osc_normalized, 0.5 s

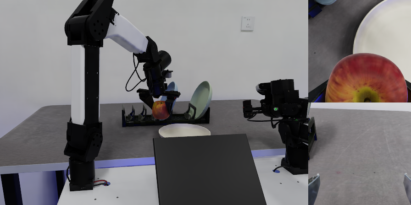R 238 -310 121, 96 -11 -24, -10 -99 6, 85. L 298 45 111, 31 -24 -92, -63 -78 -1, 65. Camera -563 201 346, 96 -14 -23, -15 -99 0

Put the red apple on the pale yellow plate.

[0.000, 0.000, 0.000, 0.000, 0.000, 0.000, -1.00, -0.108, -0.318, -0.071, 0.000, 0.006, -0.180, 0.42]
